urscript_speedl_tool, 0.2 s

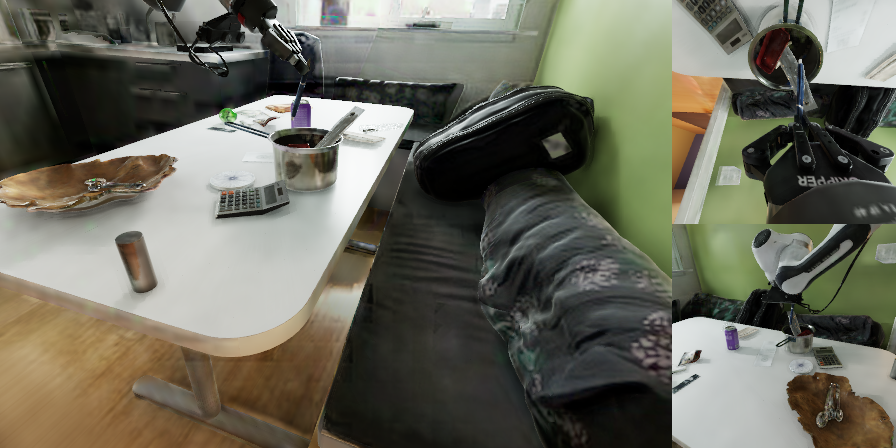R -69 71 772, 68 71 -18, 25 1 97, 9. Camera 319, 2 51 86, 100 -4 0

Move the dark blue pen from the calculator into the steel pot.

speedl(in_tool([0.002, 0.030, 0.022, 0.00, -0.02, -0.01]), a=5)
rq_move(255)
